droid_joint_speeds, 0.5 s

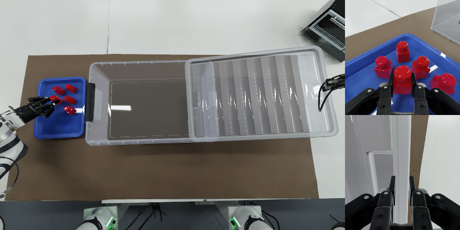R joints -15 19 -3 -79 -6 101 -18, 640 -630 260, 0 -12 -99, 4 -99 12, 21. L joints 26 25 2 -111 -79 125 124, 653 618 54, 64 -54 -55, -62 -78 4, 32. Camera 427 10 879, 17 -1 -99, -1 -100 1

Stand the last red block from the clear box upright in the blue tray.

[0.00, 0.00, 0.00, 0.00, 0.00, 0.00, 0.00, 1.00, 0.00, 0.00, 0.00, 0.00, 0.01, 0.00, -0.01, 1.00]
